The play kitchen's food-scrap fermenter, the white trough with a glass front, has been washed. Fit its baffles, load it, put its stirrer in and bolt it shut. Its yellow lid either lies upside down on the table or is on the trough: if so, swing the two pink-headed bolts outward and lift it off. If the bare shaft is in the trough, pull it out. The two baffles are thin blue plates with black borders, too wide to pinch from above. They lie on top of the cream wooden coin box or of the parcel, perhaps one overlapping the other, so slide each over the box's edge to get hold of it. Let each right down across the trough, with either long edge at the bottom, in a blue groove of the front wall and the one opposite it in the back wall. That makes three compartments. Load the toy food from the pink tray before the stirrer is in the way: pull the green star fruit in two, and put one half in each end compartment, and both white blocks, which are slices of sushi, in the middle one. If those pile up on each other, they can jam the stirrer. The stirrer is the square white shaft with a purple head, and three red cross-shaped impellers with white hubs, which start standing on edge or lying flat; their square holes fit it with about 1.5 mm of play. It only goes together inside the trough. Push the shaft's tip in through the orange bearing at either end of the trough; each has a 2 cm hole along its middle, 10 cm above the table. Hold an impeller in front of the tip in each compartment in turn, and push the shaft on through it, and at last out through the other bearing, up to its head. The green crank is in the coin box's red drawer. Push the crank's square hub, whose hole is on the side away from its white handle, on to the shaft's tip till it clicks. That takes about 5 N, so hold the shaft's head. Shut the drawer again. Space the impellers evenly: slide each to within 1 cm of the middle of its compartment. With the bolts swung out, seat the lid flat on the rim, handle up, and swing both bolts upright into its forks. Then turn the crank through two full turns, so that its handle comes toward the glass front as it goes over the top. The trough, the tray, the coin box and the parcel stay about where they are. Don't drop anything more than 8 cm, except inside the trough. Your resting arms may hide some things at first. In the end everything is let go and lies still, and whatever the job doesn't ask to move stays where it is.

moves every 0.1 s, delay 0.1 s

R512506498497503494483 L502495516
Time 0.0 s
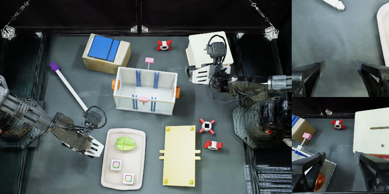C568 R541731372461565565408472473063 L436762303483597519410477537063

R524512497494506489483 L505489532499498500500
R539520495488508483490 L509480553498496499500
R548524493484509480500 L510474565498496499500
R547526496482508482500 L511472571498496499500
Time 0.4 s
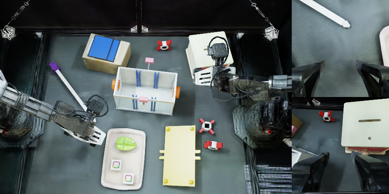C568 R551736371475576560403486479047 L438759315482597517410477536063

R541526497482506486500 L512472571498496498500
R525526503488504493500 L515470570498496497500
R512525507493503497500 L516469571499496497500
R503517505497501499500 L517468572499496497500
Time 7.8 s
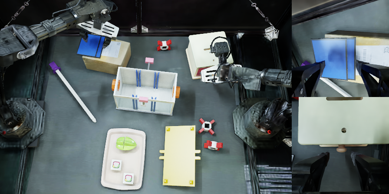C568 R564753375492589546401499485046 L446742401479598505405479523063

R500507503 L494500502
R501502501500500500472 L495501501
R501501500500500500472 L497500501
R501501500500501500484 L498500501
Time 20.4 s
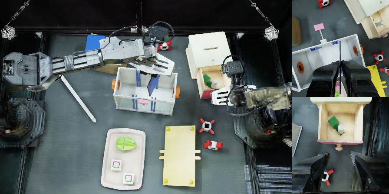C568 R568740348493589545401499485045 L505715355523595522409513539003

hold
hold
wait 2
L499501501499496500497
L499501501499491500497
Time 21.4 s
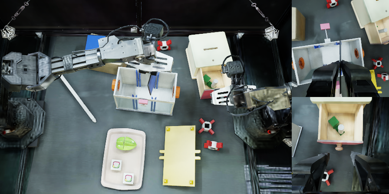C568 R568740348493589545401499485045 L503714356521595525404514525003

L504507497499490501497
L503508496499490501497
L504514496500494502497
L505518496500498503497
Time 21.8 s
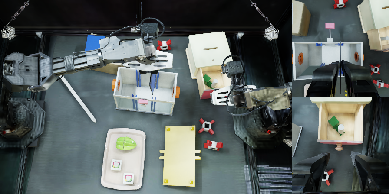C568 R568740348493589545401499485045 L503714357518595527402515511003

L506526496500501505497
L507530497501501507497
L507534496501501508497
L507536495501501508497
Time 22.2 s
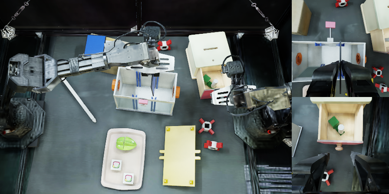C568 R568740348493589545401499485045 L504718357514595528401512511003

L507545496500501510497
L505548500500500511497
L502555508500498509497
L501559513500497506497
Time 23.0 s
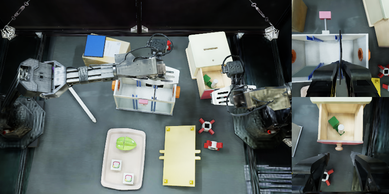C568 R568740348493589545401499485045 L506727352510595529401506514003

hold
L502503500
L502503500
L502504500
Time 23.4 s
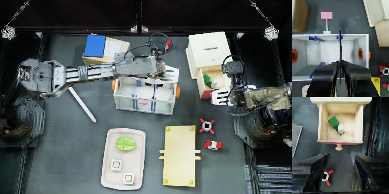C568 R568740348493589545401499485045 L506725352509595528401506514003

L501504500
L500503500
hold
hold
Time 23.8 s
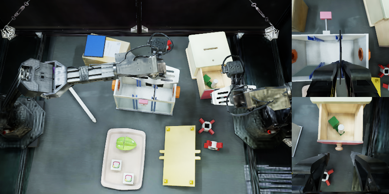C568 R568740348493589545401499485045 L506726352509596528401505514003

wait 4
L500492500
L500483500
L500476500500504500498
L500474500501508500498
L499478500502514500498
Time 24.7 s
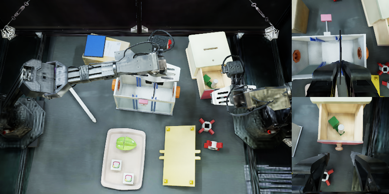C568 R568740348493589545401499485045 L506721352509596528402504518003

L499483500502518501498
L499483500502519500498
L498478500502519499498
L498479500501511497498
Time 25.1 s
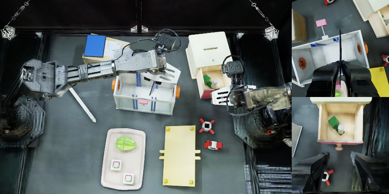C568 R568740348493589545401499485045 L506718352511595527408500539003

L498485500501504497498
L498490500
L498490499
L498491500
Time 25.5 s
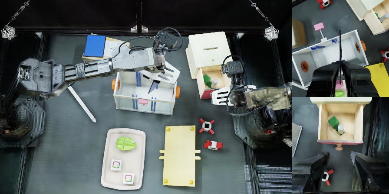C568 R568740348493589545401499485045 L506716352514595527411500545003

L497490499
L498492500
L499496499
hold
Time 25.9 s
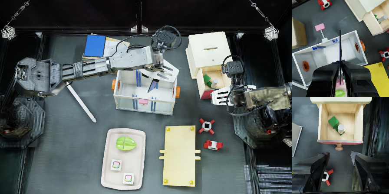C568 R568740348493589545401499485045 L505714352515595528411501545003

hold
hold
L492500501491494504498
L483500504481488507498
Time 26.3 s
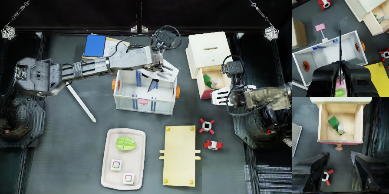C568 R568740348493589545401499485045 L505713352515595526411501545003

L476502509473483510498
L474506514469481512498
L472506512468482512498
L472507509467484512498
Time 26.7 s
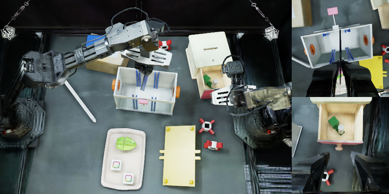C568 R568740348493589545401499485045 L496712354503600498403503526003

L481512504475490509498
L488519502482494507498
L495518498490498505498
L499512496495499502498
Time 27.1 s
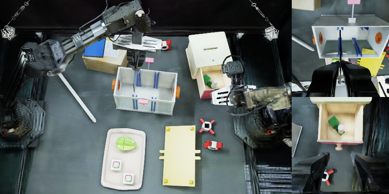C568 R568740348493589545401499485045 L489714357497596472401501512003

L500507497
L500504497
L500500497
hold
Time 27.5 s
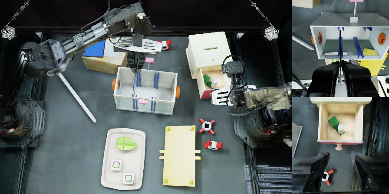C568 R568740348493589545401499485045 L489716356496595469401499512003

hold
hold
hold
hold
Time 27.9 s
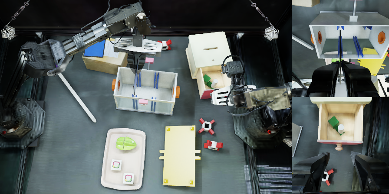C568 R568740348493589545401499485045 L489716356496595469401500512003

L500504500
L500509500
L501512500
L501514501
L500519501
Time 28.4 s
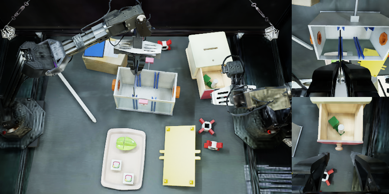C568 R568740348493589545401499485045 L489719355496595468401499511003

L500522500
L501528499
L501534499
L500536501503501500498
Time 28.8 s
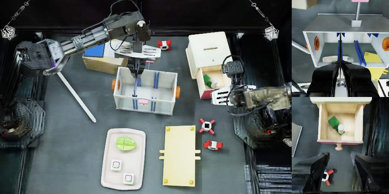C568 R568740348493589545401499485045 L489727356497595468401500511003

L500536501506501500498
L500535500511501499498
L501534501514500498498
L500535501512501500497
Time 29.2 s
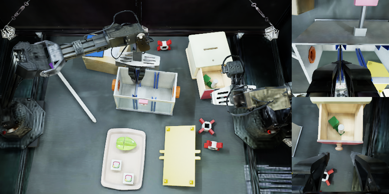C568 R568740348493589545401499485045 L489738356498597476401501511003

L500534501508501500497
L500531500504501501497
L500529501
L500521501
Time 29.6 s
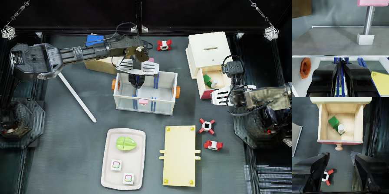C568 R568740348493589545401499485045 L489747356499599484401501512003

L500517501
L499514500501500502514
L500513500501500502510
L499495500500501502506
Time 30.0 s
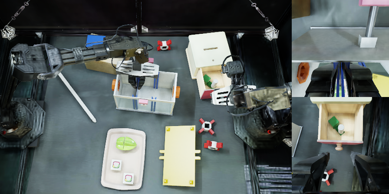C568 R568740348493589545401499485045 L489749356500599485401501511009

L499478500
L501457501
L502442501
L499445506502500499500
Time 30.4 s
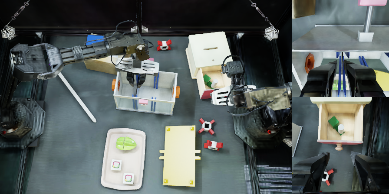C568 R568740348493589545401499485045 L488742356496599484401498512012

L495454512503499498500
L483472527504499499540
L472484543505498500540
L460494557507497502537
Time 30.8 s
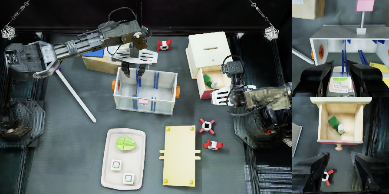C568 R568740348493589545401499485045 L485729360496599487401498513035

L454502562507497504517
L453508562507498504506
L453514561507498504500
L455518559508498503500
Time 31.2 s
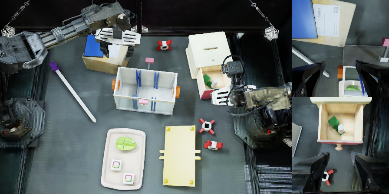C568 R568740348493589545401499485045 L469730380492599494401492510061

L456521558508498503500
L464522544506499503500
L471522531504499502500
L481519516
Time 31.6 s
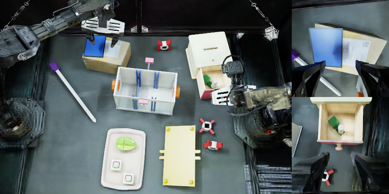C568 R568740348493589545401499485045 L454738398488599500401488506061

L488517507
L494509503
L496503503
L498500503
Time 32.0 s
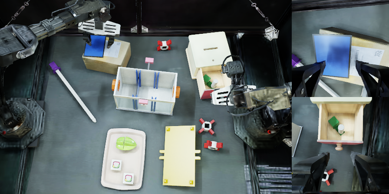C568 R568740348493589545401499485045 L450743400487599501401487506061

L498499503
L498499503
L498499503
L498500502
hold
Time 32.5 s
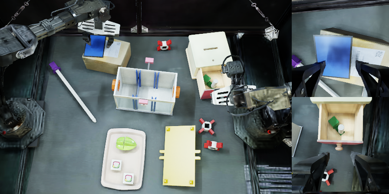C568 R568740348493589545401499485045 L450743400487599502401487506061

hold
hold
hold
R482495500497503500460 L498500501
R464490500494507499460 L494502502
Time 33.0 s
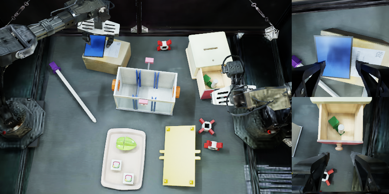C568 R568739348493589545401499485039 L450743400487599502401487507061

R443484500490510499469 L491502503500501500500
R430480500488511500489 L489502503
R423477500486511501500 L488502502
R422477499486510501500 L487502502500501500500
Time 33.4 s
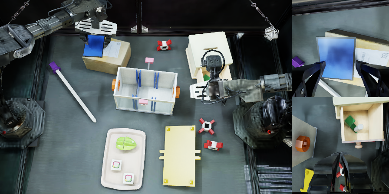C568 R548734348499594535400500496000 L447743401487599502401487508061

R421475499485509502500 L487501502
R422474499485509502500 L486501502500502500500
R422473499484507503500 L491501501
R423473500484506503500 L496502501
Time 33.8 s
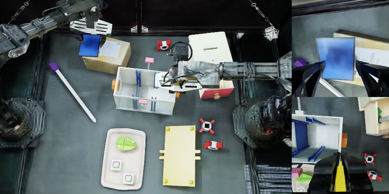C568 R520727347502598517400501507000 L442743402488599503401488510061

R436479500487504504500 L502485498499499500500
R449484499489503504500 L505469496499498500500
R469501498493502504500 L502464488492484499468
R483513497497501504500 L498469479485472497468
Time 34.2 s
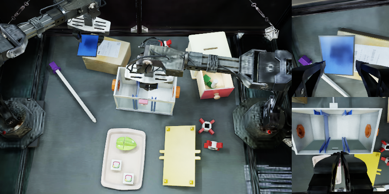C568 R499724346502600502401502512000 L442738400487599500401487507055

R491515491499500503500 L491477473477461497480
R496513482 L486480471472455497500
R497505472 L485481469469453498500
R496499465 L484483465467454499500
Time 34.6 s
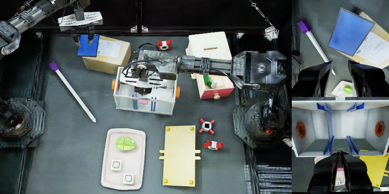C568 R495731343501600500401501513000 L438730391498595469408486463030

R497497466 L485485465465455500500
R498498469 L486486467463456500500
R500483481 L487493478461457499500
R501466494 L488500489459458498500
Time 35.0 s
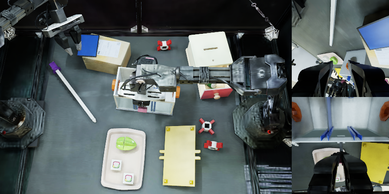C568 R494732333501600500401501512000 L433725380526576440441464428030

R499463494500500502540 L491510506458458498500
R496467489500500503540 L493518519457458498500
R492487472500500504540 L494526529456458497500
R489503455500499503522 L495530535456458497500
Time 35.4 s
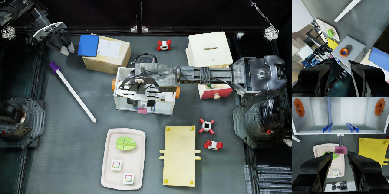C568 R494725331502600500401502512037 L428727383562544435477431431030

R486517440500497503509 L495531538455458496500
R485523434499497503500 L495531538455458495500
R484526433499497503500 L495529535458461495500
R484526433499498503500 L496528533460464495500
